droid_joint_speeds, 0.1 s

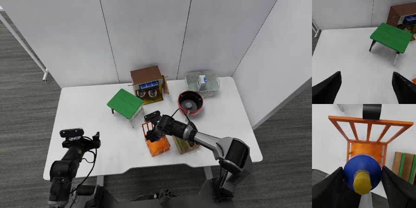R joints 56 100 -80 -9 61 33, 242 -3 172, 24 14 -96, 43 -90 -3, 57. L joints -1 35 -41 2 48 -2, 210 294 286, 78 -5 -62, -6 -100 1, 79. Camera -97 25 1035, 51 -4 -86, -6 -100 0

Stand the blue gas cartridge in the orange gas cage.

[0.02, 0.07, 0.10, -0.09, -0.12, 0.23, 0.84, 0.00, 0.00, 0.00, 0.00, 0.00, 0.00, 0.19]
